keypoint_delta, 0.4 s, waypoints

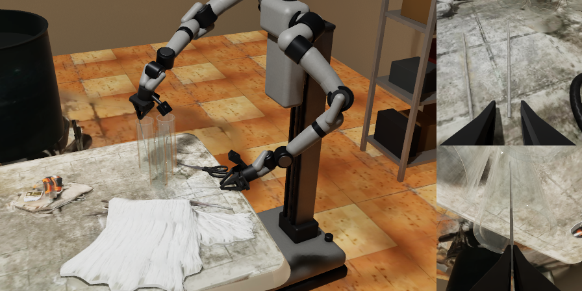R -284 892 1770, -27 95 16, -51 0 -86, 2. L 18 1109 1643, -89 46 -2, -3 0 100, 24. Base. Camera 1120, 0 50 87, 100 0 0

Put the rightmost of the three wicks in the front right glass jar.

R500502500498499497503499505 L499500499501500505501500496
